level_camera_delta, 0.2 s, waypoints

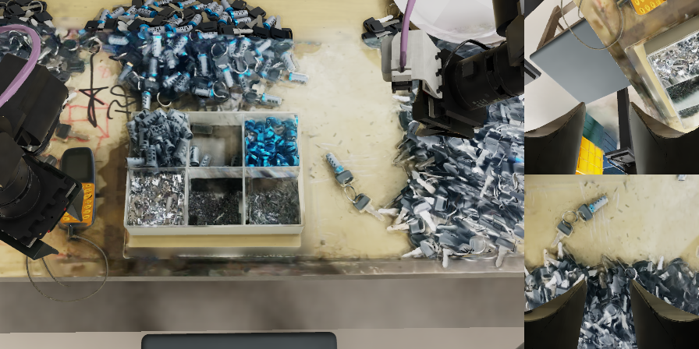R 233 688 363, -56 82 11, 4 -11 99, 40. L -207 693 207, -8 99 8, 50 -3 87, 43. Camera 862, 4 93 37, 100 -4 0

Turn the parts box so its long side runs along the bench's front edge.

R500500500500500500499 L500502501499500501501
